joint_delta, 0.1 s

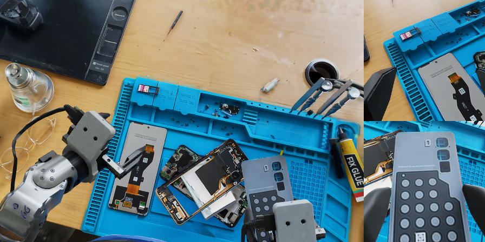R joints 26 -57 17 -58 48 31 -33, 167 -136 77, 73 23 -64, 32 -95 3, 72. L joints 9 32 0 -40 -21 47 -16, 237 127 76, 71 -42 -56, -50 -86 0, 81. Camera 89 -4 721, 28 6 -96, 20 -98 0

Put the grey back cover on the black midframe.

R296570627499568637427489 L500500500500500500500501
